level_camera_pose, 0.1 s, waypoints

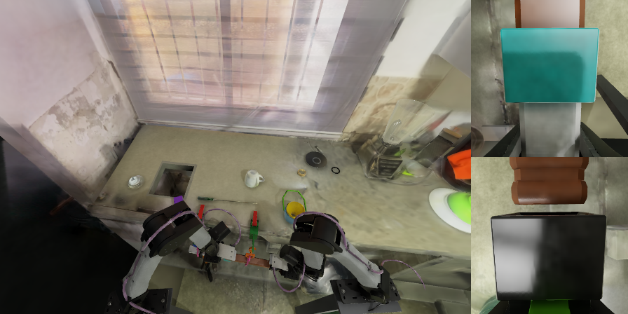R 208 1047 214, -36 92 14, 17 -8 98, 32. L -83 1002 259, 17 98 3, -16 6 -99, 30. Camera 875, 0 77 64, 100 0 0
R552762303464592514517492598032 L479751315517598503484506401030

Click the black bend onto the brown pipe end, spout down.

R552762304464592514517492598021 L479751315516599504484506401019
